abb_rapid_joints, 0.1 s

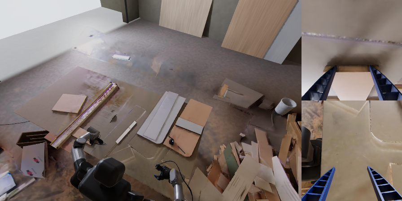R joints -31 -75 40 -92 64 -59 8, 350 -230 117, 6 64 -77, 100 -9 1, 72. L joints -53 69 -77 -48 -96 -55 0, 369 587 21, -1 29 -96, -100 -2 1, 71. Camera -96 -379 1641, 61 30 -74, 44 -90 0
T_ROB_R: MoveAbsJ [-30.7,-75.0,39.8,-91.8,64.3,-58.6,8.0], vmax, fine, tool0;
T_ROB_R: g_MoveTo 71.6;
T_ROB_L: MoveAbsJ [-53.0,68.8,-77.0,-48.2,-95.9,-55.0,0.2], vmax, fine, tool0;
T_ROB_L: g_MoveTo 71.3;

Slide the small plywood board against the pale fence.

T_ROB_R: g_MoveTo 71.3;
T_ROB_L: MoveAbsJ [-52.9,68.4,-76.7,-46.5,-95.3,-54.8,1.7], vmax, fine, tool0;
T_ROB_L: g_MoveTo 71.9;
